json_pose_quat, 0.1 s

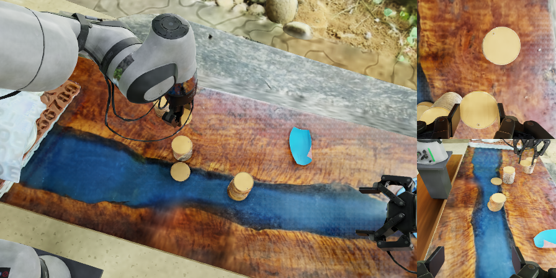R 332 -351 193, -2 77 -64, 100 3 0, 89. L 498 99 93, 1 1 -100, 98 -19 1, 52. Camera 59 -101 978, 40 12 -91, 28 -96 0
{"right": {"position": [0.332, -0.351, 0.193], "rotation": [0.305, -0.631, -0.650, -0.295], "gripper": 0.089}, "left": {"position": [0.498, 0.099, 0.093], "rotation": [0.000, -0.771, -0.636, -0.008], "gripper": 0.052}}

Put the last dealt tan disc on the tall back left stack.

{"right": {"rotation": [0.304, -0.631, -0.650, -0.294], "gripper": 0.090}, "left": {"position": [0.533, 0.156, 0.097], "rotation": [0.003, -0.766, -0.643, 0.001], "gripper": 0.041}}
